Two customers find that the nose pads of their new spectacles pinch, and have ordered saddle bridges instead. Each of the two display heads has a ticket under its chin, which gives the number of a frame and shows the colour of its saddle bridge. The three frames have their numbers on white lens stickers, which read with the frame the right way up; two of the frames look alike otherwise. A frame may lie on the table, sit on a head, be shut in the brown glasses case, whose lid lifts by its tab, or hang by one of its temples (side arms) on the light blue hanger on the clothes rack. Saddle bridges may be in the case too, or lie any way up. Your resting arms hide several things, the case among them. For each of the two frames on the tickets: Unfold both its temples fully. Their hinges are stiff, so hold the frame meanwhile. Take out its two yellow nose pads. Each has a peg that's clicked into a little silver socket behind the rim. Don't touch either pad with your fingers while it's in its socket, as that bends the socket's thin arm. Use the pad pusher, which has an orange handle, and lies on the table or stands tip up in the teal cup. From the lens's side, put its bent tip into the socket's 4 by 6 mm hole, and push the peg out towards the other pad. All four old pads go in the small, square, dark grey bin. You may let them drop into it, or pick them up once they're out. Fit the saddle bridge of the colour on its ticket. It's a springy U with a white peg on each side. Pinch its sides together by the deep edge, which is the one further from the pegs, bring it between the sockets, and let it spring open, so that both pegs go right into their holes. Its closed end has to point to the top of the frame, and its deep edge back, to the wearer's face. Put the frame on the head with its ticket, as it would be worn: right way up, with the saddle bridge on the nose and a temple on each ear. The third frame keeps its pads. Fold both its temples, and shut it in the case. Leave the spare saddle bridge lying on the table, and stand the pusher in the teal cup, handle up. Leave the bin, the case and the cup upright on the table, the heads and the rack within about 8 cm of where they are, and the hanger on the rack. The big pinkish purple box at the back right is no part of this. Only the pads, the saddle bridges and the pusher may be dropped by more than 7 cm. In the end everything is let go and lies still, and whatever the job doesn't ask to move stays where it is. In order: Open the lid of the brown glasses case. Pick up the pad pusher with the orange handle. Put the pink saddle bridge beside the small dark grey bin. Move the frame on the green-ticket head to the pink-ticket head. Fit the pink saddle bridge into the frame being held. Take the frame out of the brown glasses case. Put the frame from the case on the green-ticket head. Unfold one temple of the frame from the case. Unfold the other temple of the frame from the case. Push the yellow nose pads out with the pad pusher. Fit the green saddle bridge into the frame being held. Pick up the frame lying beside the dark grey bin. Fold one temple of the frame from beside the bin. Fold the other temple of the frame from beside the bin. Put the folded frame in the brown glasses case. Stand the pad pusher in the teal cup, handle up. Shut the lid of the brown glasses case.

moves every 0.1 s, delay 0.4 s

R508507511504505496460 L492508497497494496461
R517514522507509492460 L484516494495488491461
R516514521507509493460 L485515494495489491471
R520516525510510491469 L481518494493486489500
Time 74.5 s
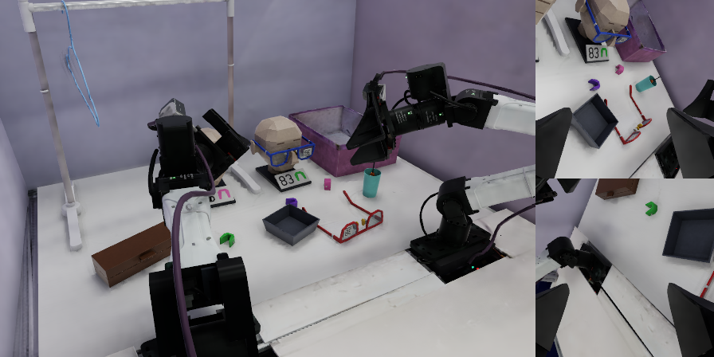C529 R540591444405531508528570565093 L477588436521508597568427491094

R522518526512510489473 L479515493494485489500
R522518525512510489486 L481516494494485490500
R525520530513512488500 L478520493493484488500
R526522531514512487500 L478521493492483487500
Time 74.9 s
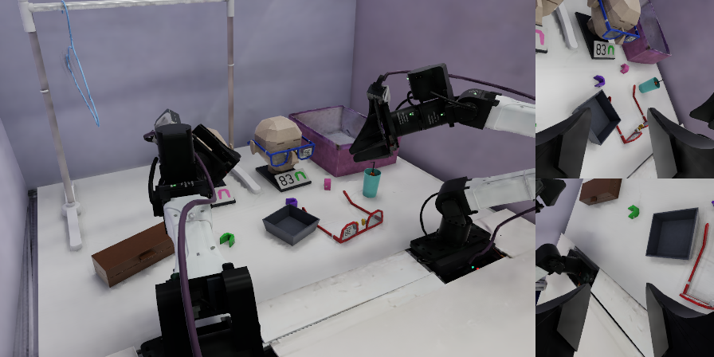C529 R544595450408536517538566565039 L475592434514511598564423499055

R523521528512510488500 L479518494493485489500
R525524530512512487500 L479520493493484488500
R526523531513512486500 L478520492493483488500
R524520527512511488500 L480518492494484489500
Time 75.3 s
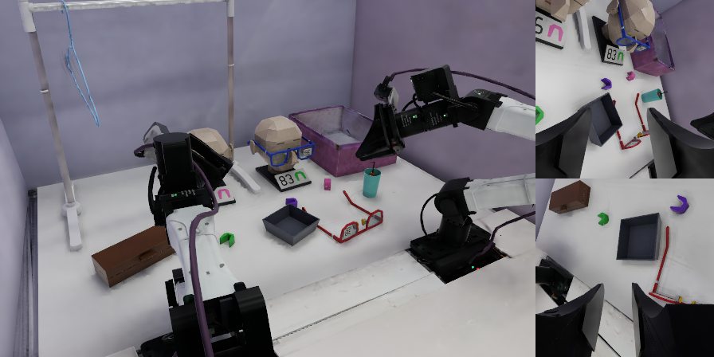C529 R550599458415542531551556566024 L470597432502516599555417512055

R526520530513512487500 L479519492494483488500
R527520532514512487500 L478520491493483488500
R524517529513511488500 L479518492494485489500
R525516533514512488500 L478519491493484489500
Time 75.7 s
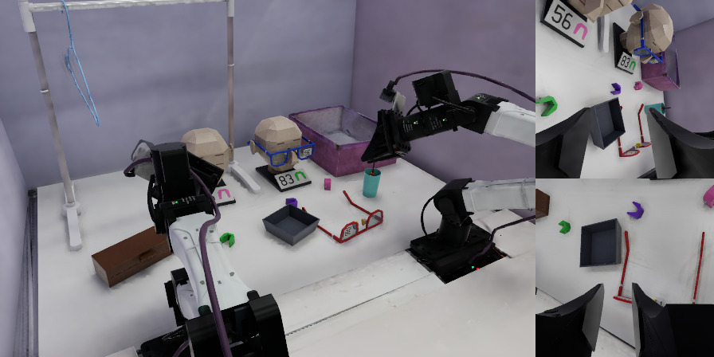C529 R557606467425548545565543563024 L464603430490523597543414525055

R524513536516512488500 L479520491494483488500
R521509533515511490500 L482518492494485489500
R523510536516512489500 L480520491494484489500
R523509538517513488500 L478520491494483488500
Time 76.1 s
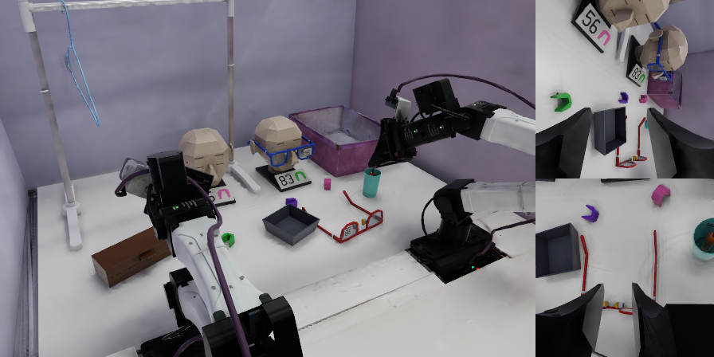C529 R565613474437553557576530557024 L459608428479531593530412536055

R521508536516512489500 L480519492494485490500
R518510539514511490500 L479523491493483488500
R513509542514510491500 L477524490492482487500
R508504535512507494500 L473527488491479485500
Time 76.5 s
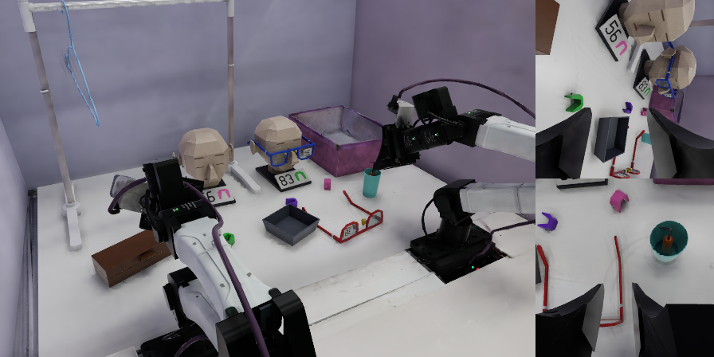C529 R571619483449552568584516551024 L454613425471539587515412544055

R504497524510504497500 L471529487490477484500
R501487516510502500500 L472529486490477484500
R500485512509501501500 L473528487491477484500
R501489509507501500500 L474525487492478486500
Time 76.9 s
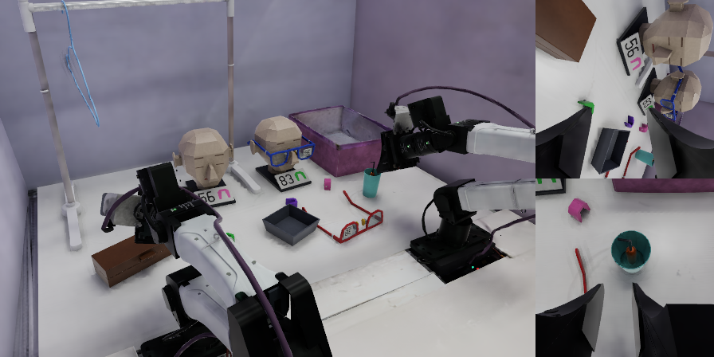C529 R576627491462553576590504543024 L448619423463549579497415552055

R501492507506502500500 L476521488494480488500
R501493506505502500500 L479515491496483491500
R501496503503501500500 L483506495498488496500
L485503497499490497500
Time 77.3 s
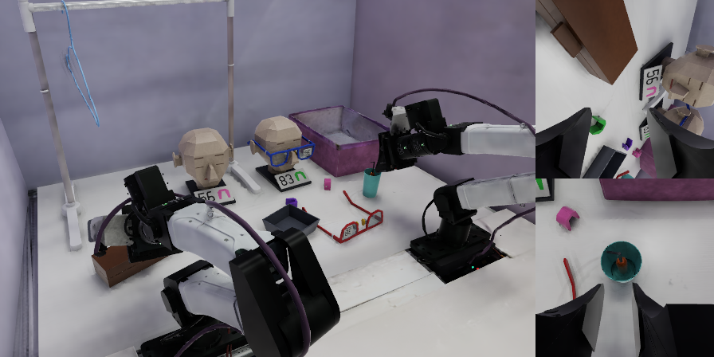C529 R576625494462549578590502543024 L442629419458565563471424559055

L485500498500491499500
R500502499 L484499498500490499500
R500503499 L484499499500491499500
R500502499 L484498499500491499500
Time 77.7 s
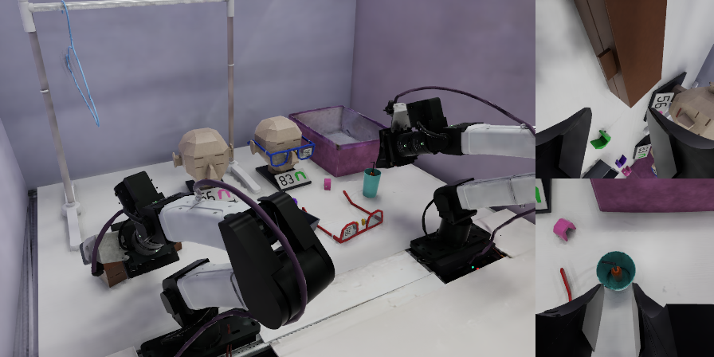C529 R576623496463545581591500542024 L439635416458573553457432559055

L483497499500491500500
L483495500501492501500
L485492502502493502500
L486489503502495503500
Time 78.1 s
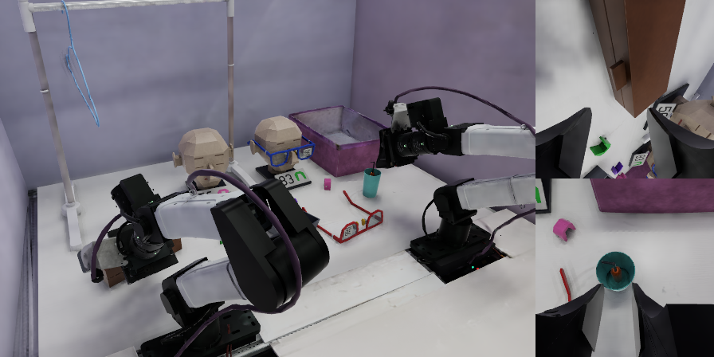C529 R576623496463545581591500542024 L437638415459577548449436558055

L488488503503496504500
L488487503503497504500
L488487504503497504500
L489488504503497504500
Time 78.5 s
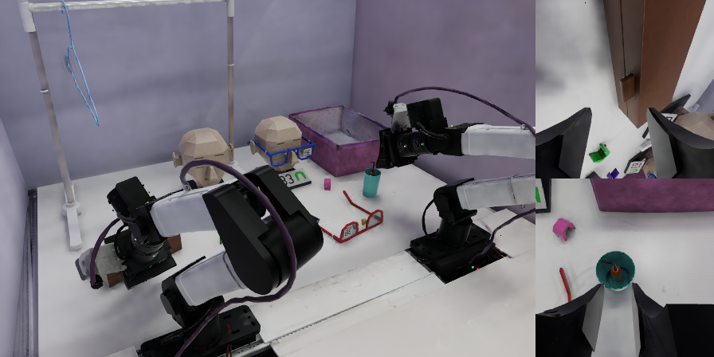C529 R576623496463545581591500542024 L436640414459580545445439557055

L491488504502498504500
L493490503502498503500
L496495501
L499498500
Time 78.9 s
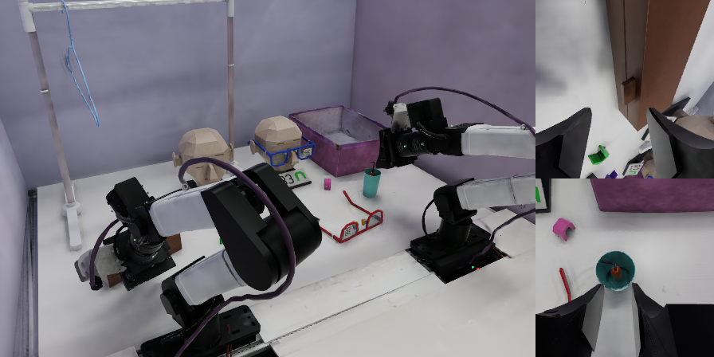C529 R576623496463545581591500542024 L435639414458579544444439556055

hold
hold
L497503504
L494506508500499501500
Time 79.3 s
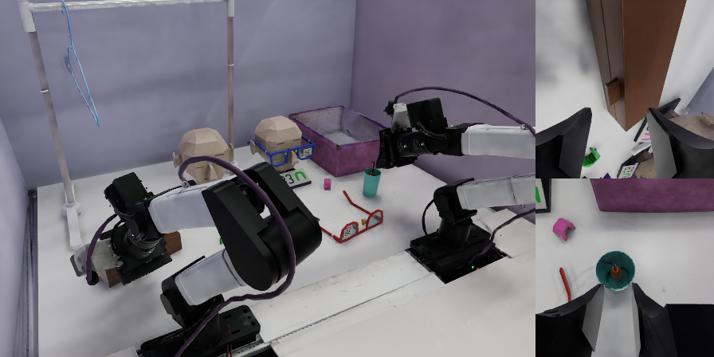C529 R576623496463545581591500542024 L433637415455577545445437554055

L492509510
L492512511
L493511510
L495512510
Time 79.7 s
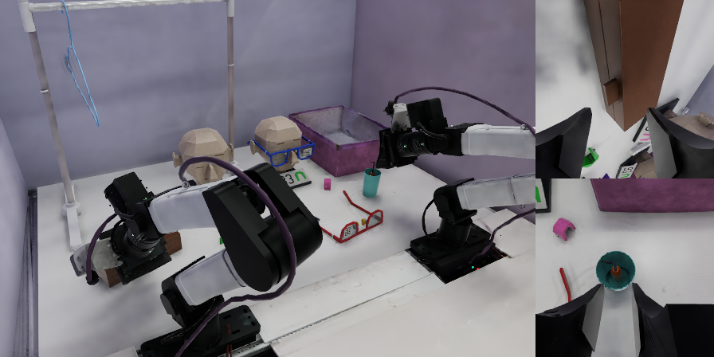C529 R576623496463545581591500542024 L432636415454576545445435553055

L498508507
L501508504
L503505503
L502503504
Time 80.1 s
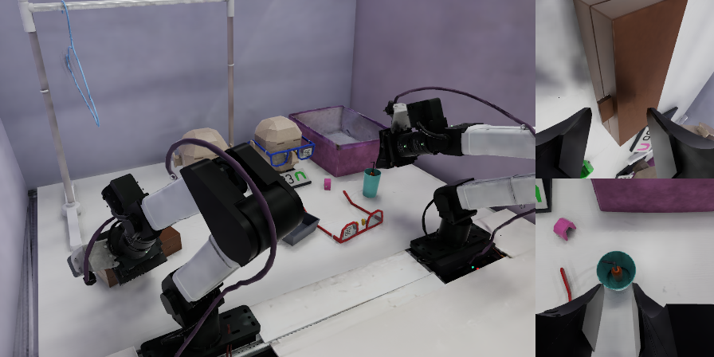C529 R576623496463546581591500542024 L429640418453577543444436553055

L502499504500502500494
L502494503500502500494
L502489503500502500490
L502485504500502500494
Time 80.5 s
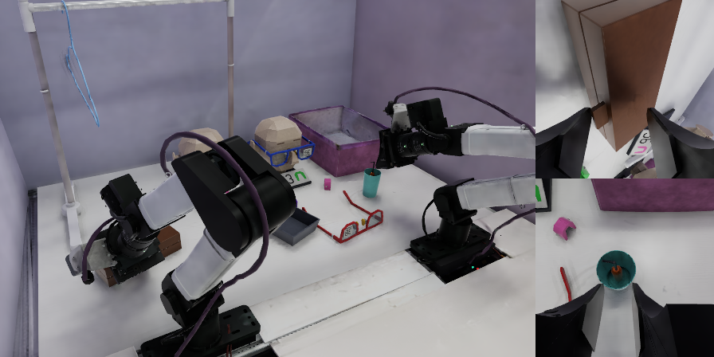C529 R576623496463546581591500542024 L428640419453577544444436552055

L502484504500502500490
L502486504500502500493
L503489503499502499490
L503490503499502499493
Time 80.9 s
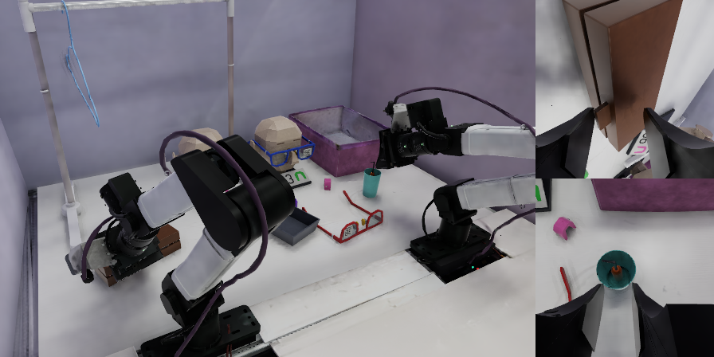C529 R576623496463546581591500542024 L427638419453577544444436552045

L502489504499502499490
L502490505499502499493
L501490506499502499494
L500491507
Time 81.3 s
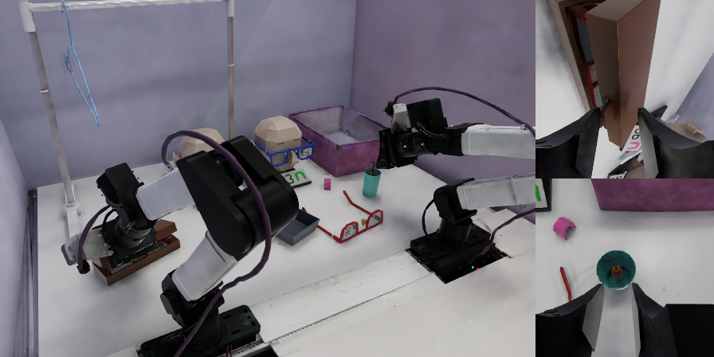C529 R576623496463546581591500542024 L426634420452576544444435552034

L502496505498502498500
L503501503498502497500
L505504501498501497500
L506505500498502497500
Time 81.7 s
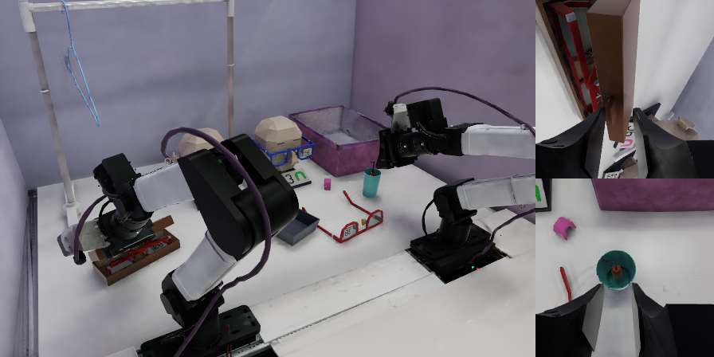C529 R576623496463546581591500542024 L424629422451575545445434551027

L506505500498502498500
L506505500498502498500
L506504500498502498500
L505504500
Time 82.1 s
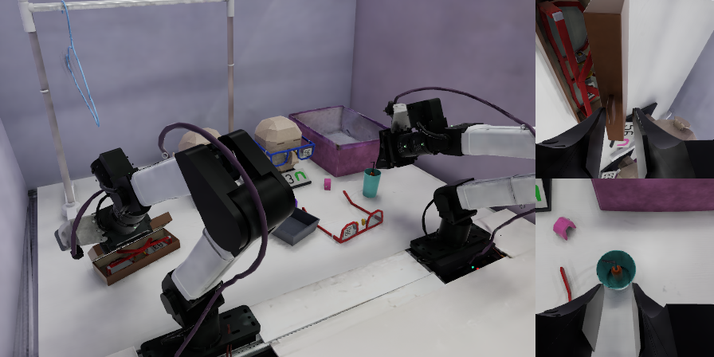C529 R576623496463546581591500542024 L424628422451575545445434551027

L503502500
hold
hold
hold
